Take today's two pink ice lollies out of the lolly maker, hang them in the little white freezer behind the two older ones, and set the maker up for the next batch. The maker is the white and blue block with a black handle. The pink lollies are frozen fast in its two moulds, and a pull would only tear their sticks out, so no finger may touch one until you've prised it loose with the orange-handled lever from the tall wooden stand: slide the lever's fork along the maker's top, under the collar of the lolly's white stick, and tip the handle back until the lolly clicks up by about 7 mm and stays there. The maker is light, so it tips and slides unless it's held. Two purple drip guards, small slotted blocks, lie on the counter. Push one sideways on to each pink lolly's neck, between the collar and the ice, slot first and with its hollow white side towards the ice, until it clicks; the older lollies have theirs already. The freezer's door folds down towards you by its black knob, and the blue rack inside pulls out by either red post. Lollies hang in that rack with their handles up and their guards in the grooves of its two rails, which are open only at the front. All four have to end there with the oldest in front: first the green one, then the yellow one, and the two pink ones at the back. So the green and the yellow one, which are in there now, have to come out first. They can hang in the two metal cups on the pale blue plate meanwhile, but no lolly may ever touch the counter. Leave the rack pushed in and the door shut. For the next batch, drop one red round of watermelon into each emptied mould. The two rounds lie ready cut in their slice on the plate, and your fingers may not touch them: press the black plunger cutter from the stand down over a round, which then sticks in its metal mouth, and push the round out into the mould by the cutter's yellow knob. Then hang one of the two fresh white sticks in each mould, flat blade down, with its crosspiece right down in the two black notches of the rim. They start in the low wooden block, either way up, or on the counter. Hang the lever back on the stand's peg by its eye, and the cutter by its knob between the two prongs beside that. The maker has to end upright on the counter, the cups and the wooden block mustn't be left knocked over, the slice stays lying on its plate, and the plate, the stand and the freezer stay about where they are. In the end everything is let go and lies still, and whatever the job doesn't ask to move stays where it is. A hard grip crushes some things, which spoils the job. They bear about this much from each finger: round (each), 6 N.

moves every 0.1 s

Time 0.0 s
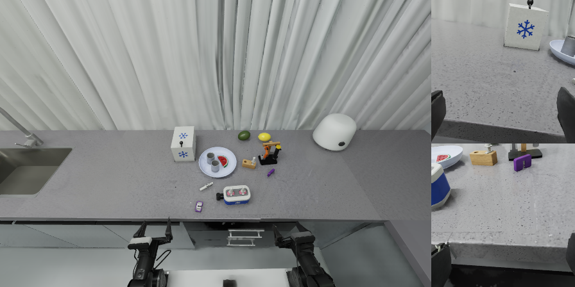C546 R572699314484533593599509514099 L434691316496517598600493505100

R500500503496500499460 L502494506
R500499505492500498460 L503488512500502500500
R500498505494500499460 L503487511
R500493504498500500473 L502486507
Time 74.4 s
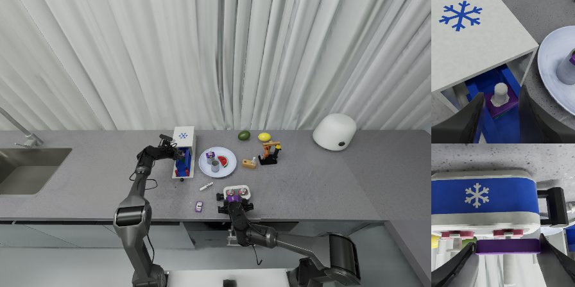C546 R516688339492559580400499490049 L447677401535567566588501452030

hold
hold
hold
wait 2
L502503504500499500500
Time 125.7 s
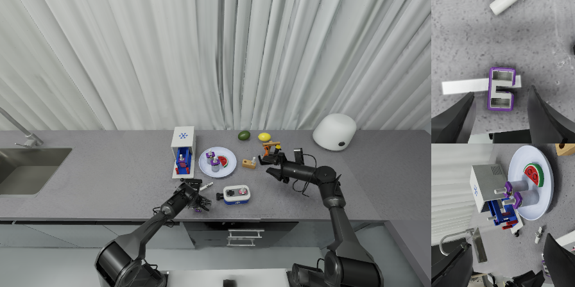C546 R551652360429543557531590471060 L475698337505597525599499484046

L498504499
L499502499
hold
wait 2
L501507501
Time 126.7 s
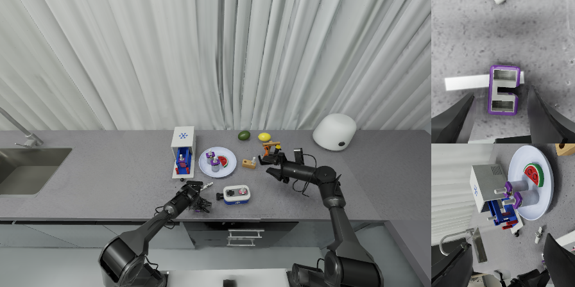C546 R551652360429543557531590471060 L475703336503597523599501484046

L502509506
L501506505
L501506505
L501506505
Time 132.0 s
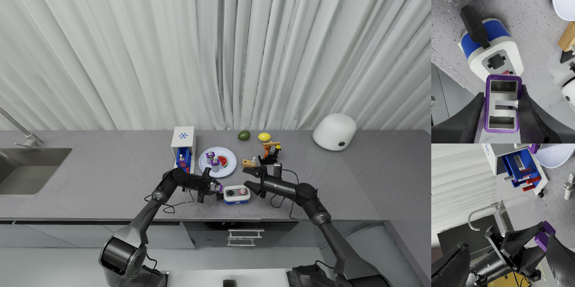C546 R527654347417525549509594467065 L500674345570569517521458588029

L520474502482487479490
L520473502482488478490
L520473501481489478490
L520472502481489478490
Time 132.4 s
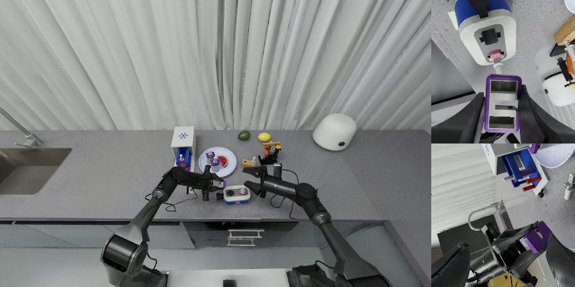C546 R527654347417525549509594467065 L504670346577561516505469595029

L520471502480489478490
L520470502480490478490
L519469502479490477490
L519468501479491477490
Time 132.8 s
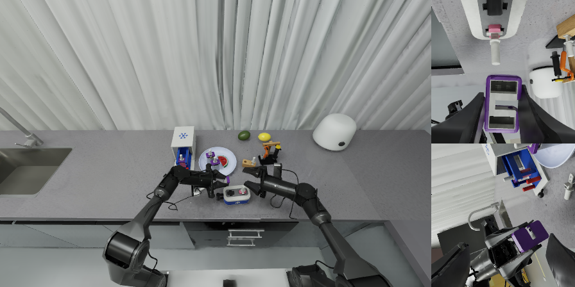C546 R527654347417525549509594467065 L509665348586549516487490599029

L519468501479492478490
L517470500480494479490
L515472499484495482490
L513474498485496483490
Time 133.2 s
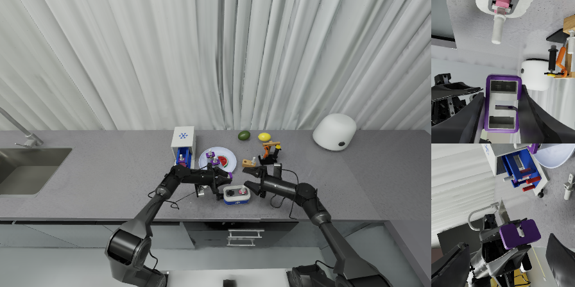C546 R527654347417525549509594466065 L512661350590540517478508597029

L513475498486497483490
L514475497485498483490
L512478496488499485490
L512478496487499485490
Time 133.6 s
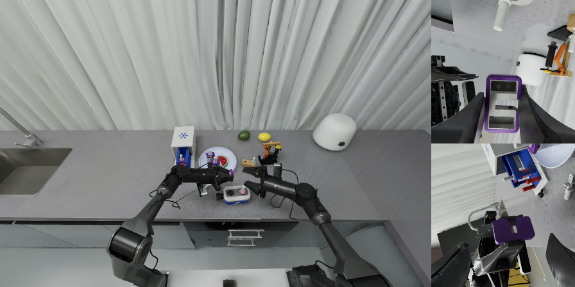C546 R527654347417525549509594466065 L514659352592534519474519595029

L512477496486499484490
L512478495487500485490
L510480494490501487490
L508481493494501489490
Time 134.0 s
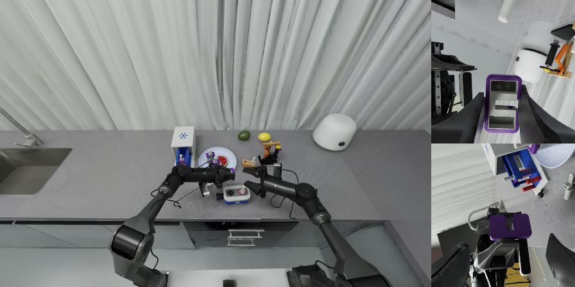C546 R527654347417525549509594466065 L515658353594530519473528592029

L507481492495502490490
L507482491495502491490
L506482491496502491490
L505484491496502493490
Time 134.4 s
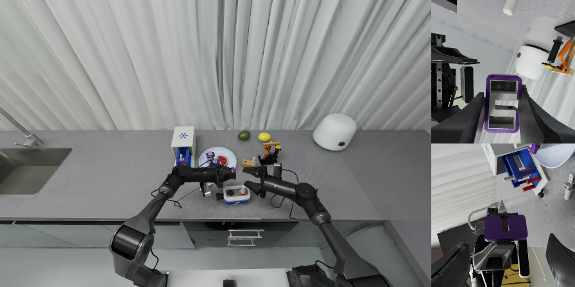C546 R527654347417525549509594466065 L517656352595526519474531591029

L504488493497502495490
L502492494498502497490
L501493496
L500495498
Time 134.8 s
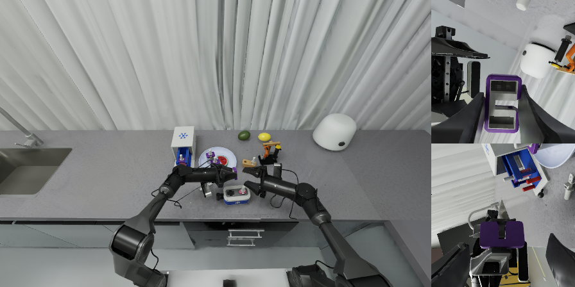C546 R527654347417525549509594466065 L517655351596524516476535591029

L500496499
L500497500
L500497500
hold
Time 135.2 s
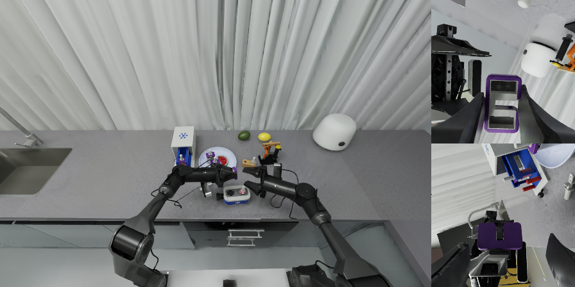C546 R527654347417525549509594466065 L517654351596523516476534591029

hold
hold
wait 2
R493499503500500501500
R487498506500500502500
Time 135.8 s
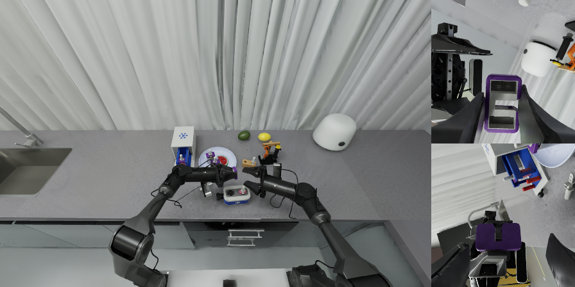C546 R526654347416525548509594466065 L517654351596523516476534591029

R487498507
R489498509
R491499509500501501500
R492499509
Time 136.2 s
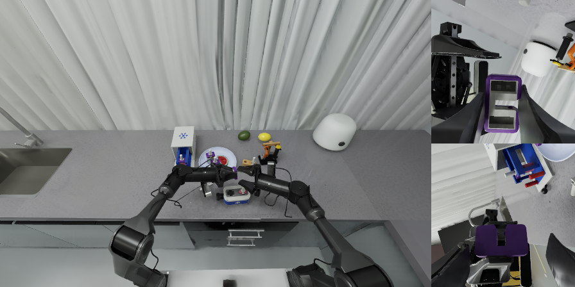C546 R521654349415525547508594466065 L517654351596523516476534591029

R495499507
R496499506
R496499506
R495499507
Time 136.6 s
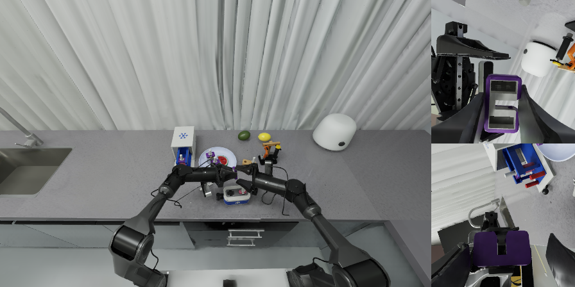C546 R519655350415525546508593465065 L517654351596523516476534591029

R495499506
R497498504
R500497503
R501497502
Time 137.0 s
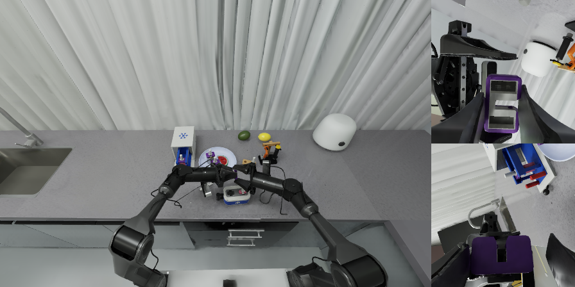C546 R517655351415525547508593465065 L517654351596523516476534591029

R502497501
R502497501
R502497501
R502497501501501501460
R501497500501501501460
R501499499501501500460
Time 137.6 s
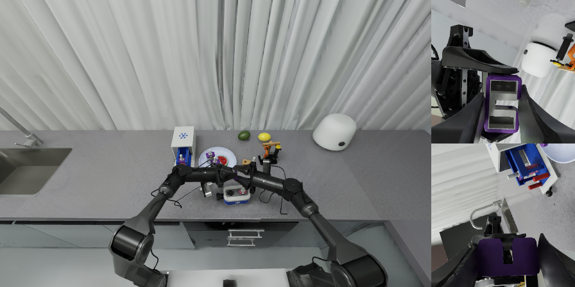C546 R517654352415524547507594466049 L518654351596523516476534591029

R501501499500501500460
R501501499500501500460
R501501499500500500460
hold
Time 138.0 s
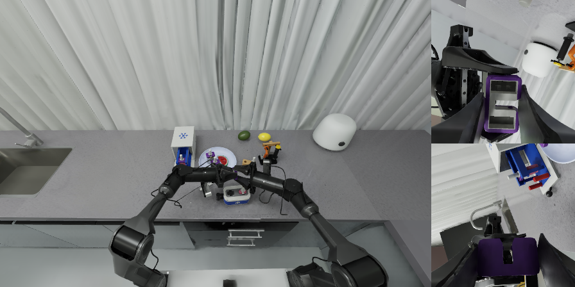C546 R517654352415523548507594466049 L518654351596523516477534591029

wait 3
L499500501500499499516
L499500501500499499516
L499500501500499500513
L499502501
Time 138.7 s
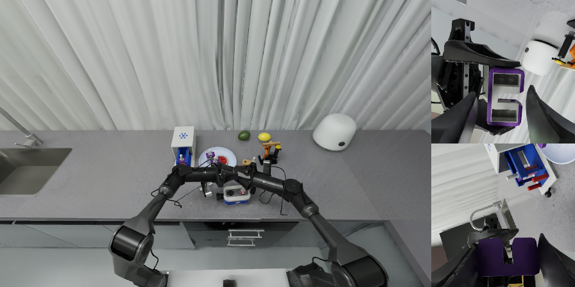C546 R518655352416524548507594466049 L518653351596522516477534591043

R499498500 L500504501
L500503500
L489501498
L479499497
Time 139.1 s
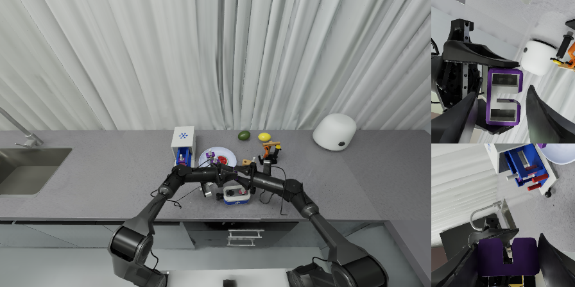C546 R518655352416524548507594466049 L516653351596522517476535591043

L471499494507502502500
L468501492513504504500
R504501496501499496490 L476507493519506507500
R509504491501499491490 L485511494522507508500
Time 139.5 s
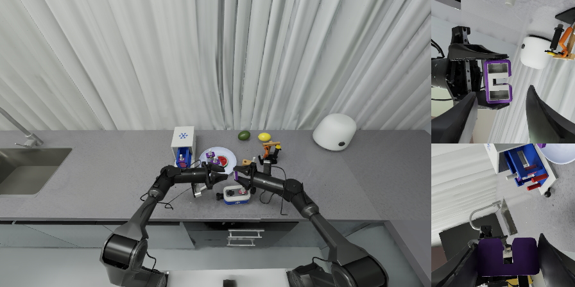C546 R518655351416524548507594466049 L508652350596523519476524594043

R513510487501499484490 L492514496523508509507
R514514484501498479490 L495515496524508509507
R515517485501499476490 L496515497524508509500
R516518486502500475490 L496516497524508509500
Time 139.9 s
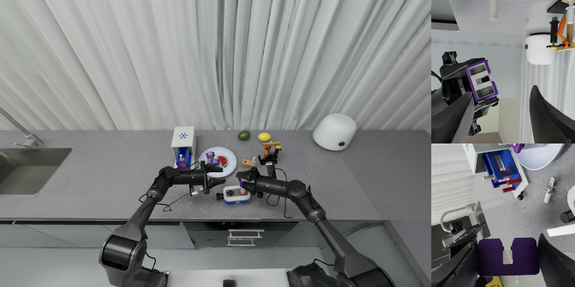C546 R523659345421542545530590468049 L505655348595527517484493598050

R517518491503500474490 L496516498524508508500
R517518496504501474490 L495516499524508508500
R516517501506501474490 L495516500524508509500
R516516504507502475490 L496516500523508509500
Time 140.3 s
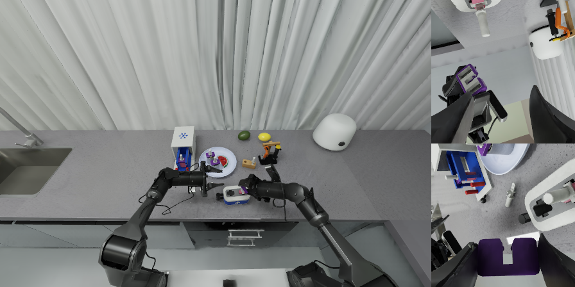C546 R527665340434562542556578471049 L504658348594530516494467594050

R513515505509501475490 L496516500523508509500
R511515506510501475490 L495517500523508509500
R509515507512500476490 L495518501523508509500
R507514509513499476490 L495518501524509510500
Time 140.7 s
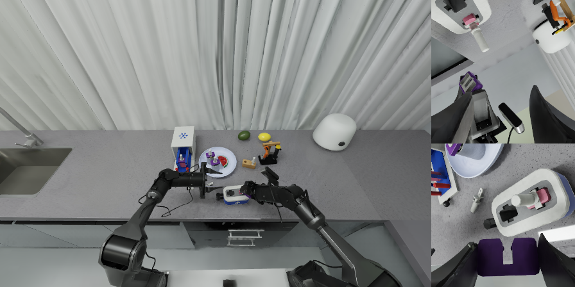C546 R530672338452576543576561477049 L503662347593534516506444583050

R505513512514499478490 L496517501522509509500
R503512513514498480490 L496516501520508508500
R502511515513498483490 L496515501516507507500
R501508515510499489490 L497513502510504505500
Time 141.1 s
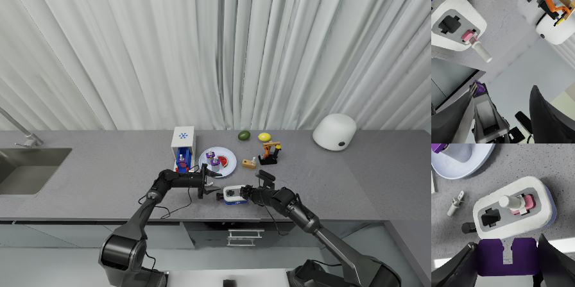C546 R531675337465580548586548483049 L502664347592536516516430570050

R500508514510498490490 L497512502508504505500
R499508514510497490490 L497513501508504505500
R498509514511497489490 L497513501509504505500
R498510514511496488490 L497514501509505506500
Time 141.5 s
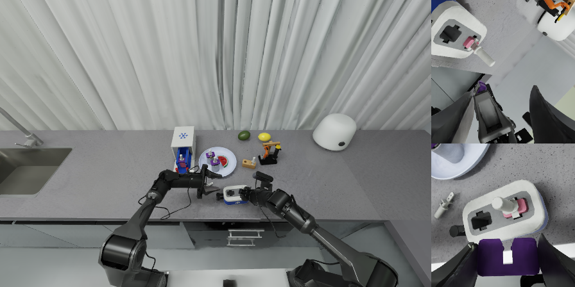C546 R531678337472582550591540485049 L502666347591538516521424561050

R498509514511496489490 L497512502508504505500
R498505514510497492490 L498511501506503504500
R497502513509497495490 L498509502503502503500
R497500513508497497490 L499509502501501503500
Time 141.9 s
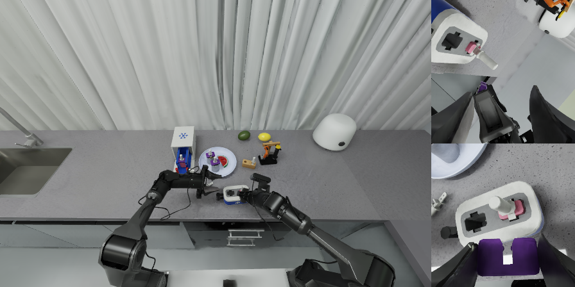C546 R531679338476582552593535487049 L501666347590539516524421556050

R497500512508497497490 L499508501
R497500512508497497490 L499508501
R497500513507497497490 L499507501
R497498512507497498490 L500505501
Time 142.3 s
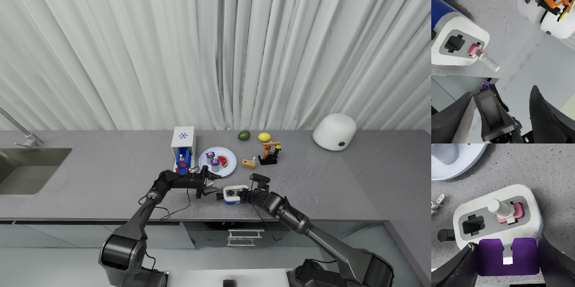C546 R531680339478582554594533488049 L501667347590541516526421555050

R497497509506497499490 L500504501
R498497505504498500490 L500503501
R499498502
hold
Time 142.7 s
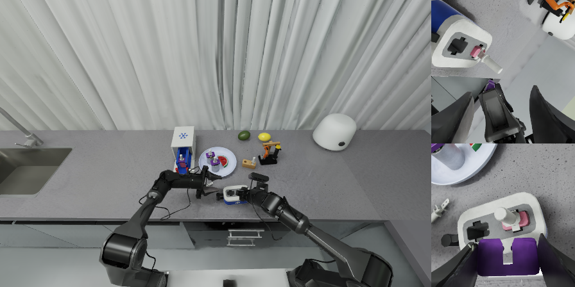C546 R530679341477579557594534492049 L501668347590541516526421556050

hold
hold
R500507500504498493490 L499503500507504502500
R500515500508496486490 L498507499515507504500
R500520501511494481490 L497509499520509506500
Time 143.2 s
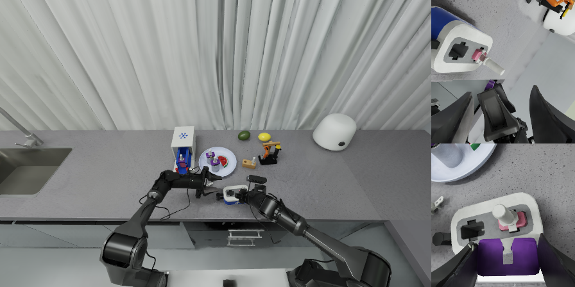C546 R530682340482578560597525497049 L501670347589542515531417547050

R501521502512494480490 L496511499522510507500
R502519502512494482490 L496511499522510508500
R504517502512495483490 L496512500522510508500
R506511501508497489490 L496512500522511508500
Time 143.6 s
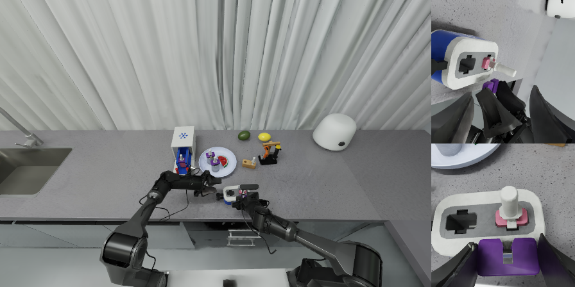C546 R529689340489573567599508508049 L500672347588545515541412525050

R507505500505500494490 L496512500521511508500
R507501501502502497490 L495512499521511508500
R508499501501503497490 L495513499521511508500
R508499501501503497490 L495513500522511507500
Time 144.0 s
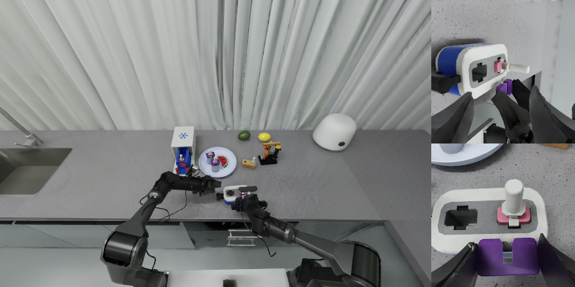C546 R529690340489571570599505511049 L499676346586549515551414494050

R508499501501503497490 L496513500522512507500
R509499502501503497490 L496512500522512508500
R508499502501503497490 L496512500522512508500
R507499501500502498490 L495512499521512508500
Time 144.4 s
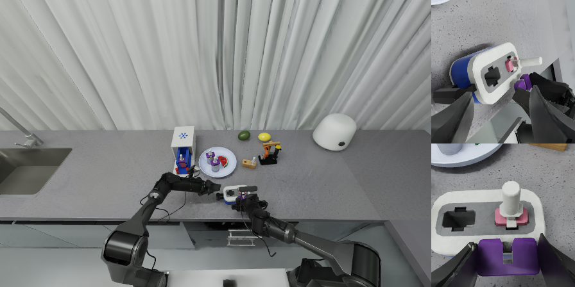C546 R529690340490571570599504510049 L498679347584552515554421471050

R505499500 L496513499521513508500
R502499500 L496513499521513508500
L496513499521513508500
L496513498521514508500
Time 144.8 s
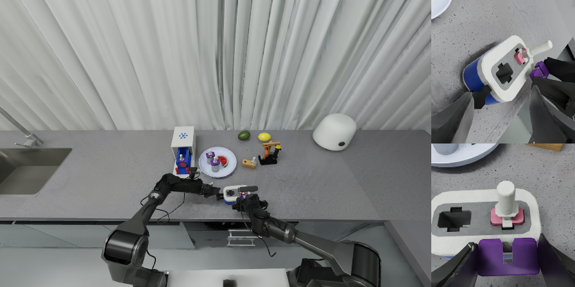C546 R530690340492571570600503509049 L496683346582556516553438443050

L496513498521514508500
L496513498521514508500
L496513498520514508500
L497513498520515508500
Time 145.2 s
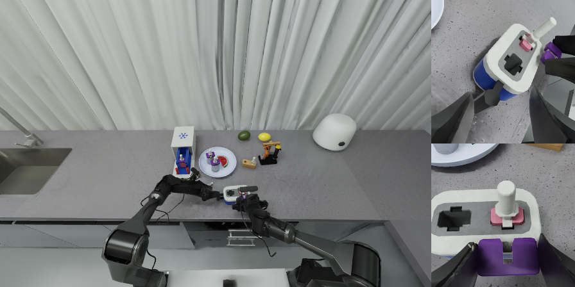C546 R530690340492571570600502509049 L495687346579559516547457423050

L497513498520515507500
L496513498520515507500
L496512498519515507500
L497509499514511506500
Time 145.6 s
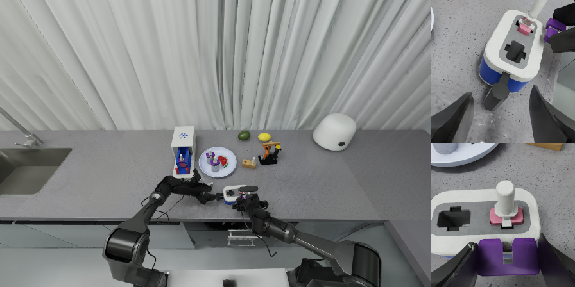C546 R530690340492571570600503509049 L494690346578561516536478409050

L498509498513511505500
L498510498513511505500
L498508498510509504500
L498508498510509505500
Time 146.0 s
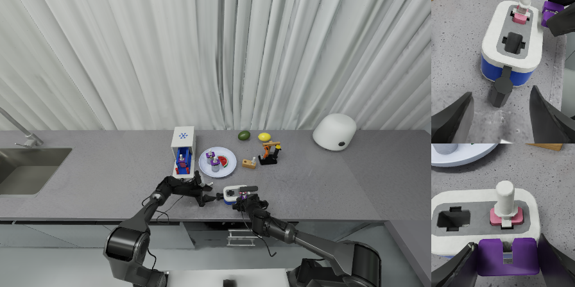C546 R531690340492571570600503509049 L493692346577562516527491404050

L497509497511510505500
L498508497508508504500
L499505497505505503500
L499503498
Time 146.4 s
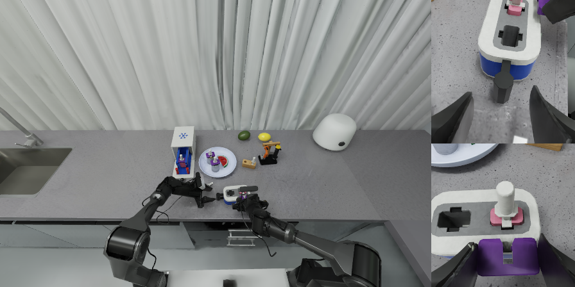C546 R530690340492571570600503509049 L493693346576563516520500402050

L499503498
L500502497
L500502497
L500502498
